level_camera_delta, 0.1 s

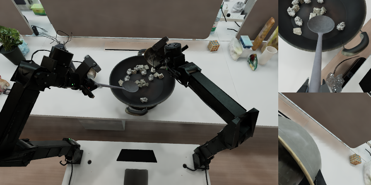R 134 550 605, 3 38 93, 79 -57 21, 5. L -183 522 391, 49 78 40, 64 0 -77, 15. Camera 855, -1 83 56, 100 2 0

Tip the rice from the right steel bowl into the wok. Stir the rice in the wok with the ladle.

R500500500500500500495 L505498500500502497485
